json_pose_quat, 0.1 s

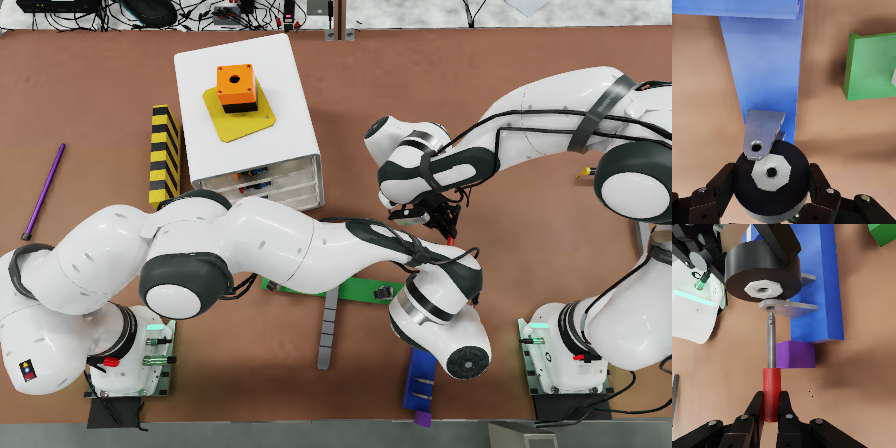R 244 -268 70, -46 -57 -68, 19 69 -70, 15. L 132 -232 86, 60 -12 -79, 23 97 3, 64. Camera -98 20 1039, 36 0 -93, -1 -100 -1
{"right": {"position": [0.244, -0.268, 0.070], "rotation": [0.187, -0.176, -0.900, 0.353], "gripper": 0.015}, "left": {"position": [0.132, -0.232, 0.086], "rotation": [0.324, 0.116, 0.939, -0.022], "gripper": 0.064}}

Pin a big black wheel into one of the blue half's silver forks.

{"right": {"gripper": 0.000}, "left": {"position": [0.130, -0.245, 0.070], "rotation": [0.325, 0.120, 0.937, -0.037], "gripper": 0.024}}
